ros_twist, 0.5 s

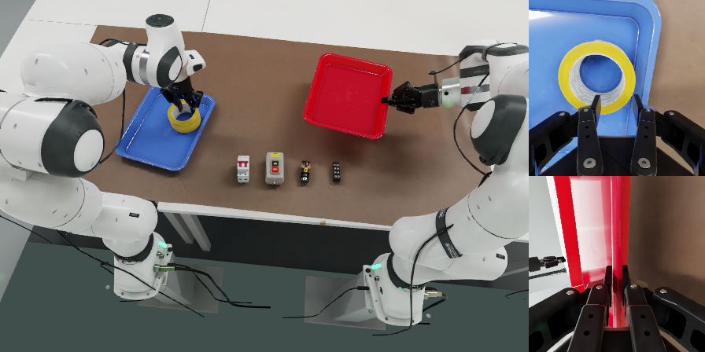R 523 -347 133, 16 85 -51, -10 -50 -86, 11. L 443 326 101, -2 0 -100, -13 -99 1, 42. Camera -235 9 988, 45 3 -89, 10 -100 2

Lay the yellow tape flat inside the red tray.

right_twist: {linear: {x: 0.000, y: 0.000, z: 0.000}, angular: {x: 0.00, y: 0.00, z: 0.00}}
right_gripper: {position: 0.000}
left_twist: {linear: {x: 0.026, y: 0.094, z: -0.021}, angular: {x: 0.00, y: 0.00, z: -0.05}}
left_gripper: {position: 0.042}
